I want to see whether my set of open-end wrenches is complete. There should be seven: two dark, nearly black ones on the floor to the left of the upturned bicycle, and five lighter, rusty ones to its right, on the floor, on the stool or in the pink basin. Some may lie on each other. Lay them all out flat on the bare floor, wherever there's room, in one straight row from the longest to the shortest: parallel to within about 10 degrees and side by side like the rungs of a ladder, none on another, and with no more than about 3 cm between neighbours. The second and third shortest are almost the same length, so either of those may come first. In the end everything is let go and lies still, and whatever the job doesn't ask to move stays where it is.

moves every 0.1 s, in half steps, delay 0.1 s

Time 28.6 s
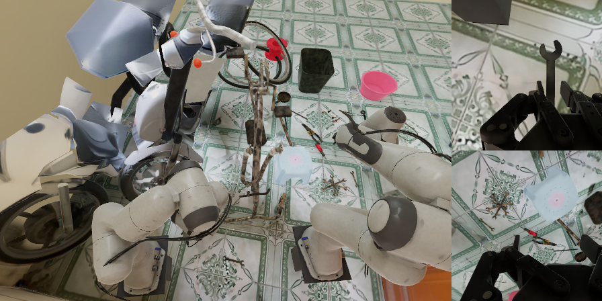C558 R633732392498597522424484563087e597616278 L452831316464593487486508599032e473662307

R574616530483558512500 L624512403505526496490
R575618529482558510500 L623516401505526496490e521512375
R577620529484560508500 L621520402508526497490
R577622527484560508500 L618524407508526499490
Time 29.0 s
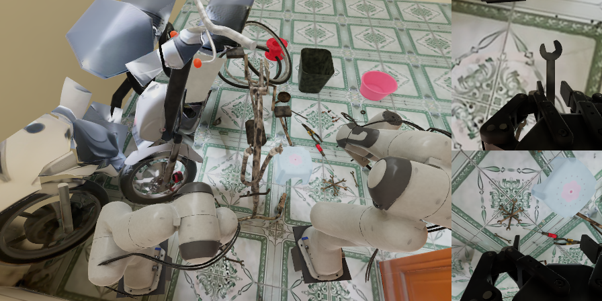C558 R641745393498599516443485581087e602614296 L468832301465593492498507600032e476661290

R577622527485560507500 L618530412510526499490
R576624525485560507500 L617544416511526501490
R578624524487560504500 L616554418511526502490
R578626524486560503500 L605580429511524502490
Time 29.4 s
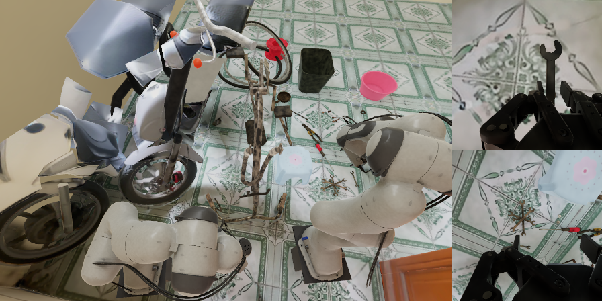C558 R651762396498600510471490595087e609617318 L487833283465594500511505599032e476665272

R577628522488560502500 L596602440511524502490
R575628523488560502500 L569614466510518503490
R577628521488560502500 L545618489507512502490
R574626519490558501500 L524606509506506500490
